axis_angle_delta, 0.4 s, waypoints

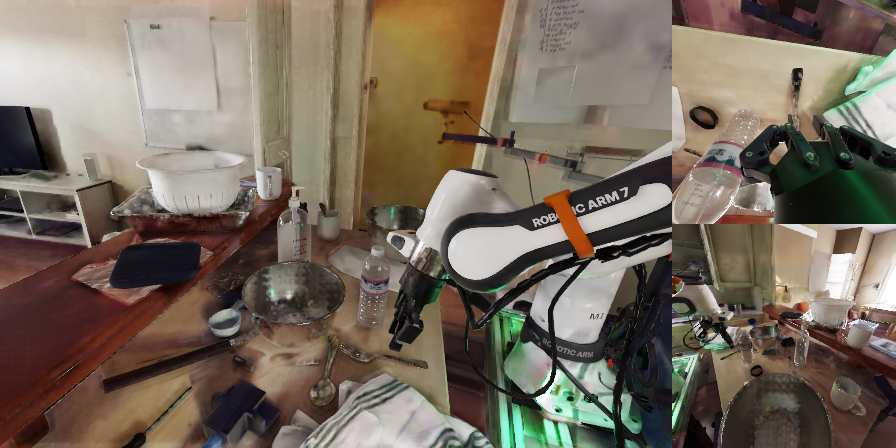R 287 123 68, 23 7 -97, -28 96 0, 41. Camera 214 636 505, 35 -86 -38, -92 -39 4

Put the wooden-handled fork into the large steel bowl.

position: 0.7 -0.3 -1.2; rotation: 0.23 -0.80 0.55 0.8; gripper: 4.2
